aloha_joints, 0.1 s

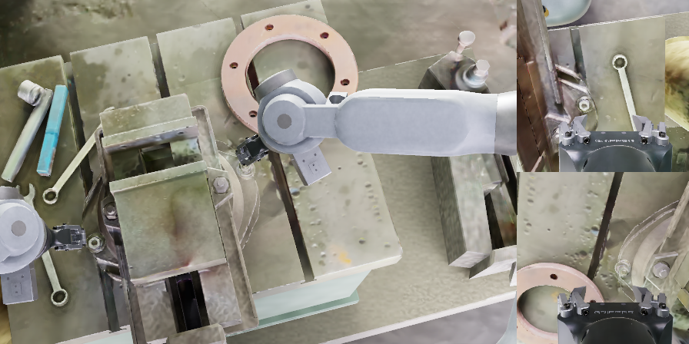R joints -150 -58 99 100 -29 31 -58, 507 -81 112, 25 8 -96, -27 96 0, 73. L joints 123 28 -64 -114 36 -35 44, 431 295 97, 19 -1 -98, 11 99 1, 73. Camera 97 35 1199, 32 -8 -94, -25 -97 0
[2.155, 0.482, -1.114, -1.995, 0.633, -0.608, 0.772, 0.71, -2.613, -1.019, 1.735, 1.753, -0.502, 0.543, -1.013, 0.72]

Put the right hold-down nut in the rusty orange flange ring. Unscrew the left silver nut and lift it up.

[2.184, 0.511, -1.126, -1.966, 0.765, -0.720, 0.654, 0.32, -2.615, -1.041, 1.704, 1.741, -0.535, 0.547, -0.963, 0.32]
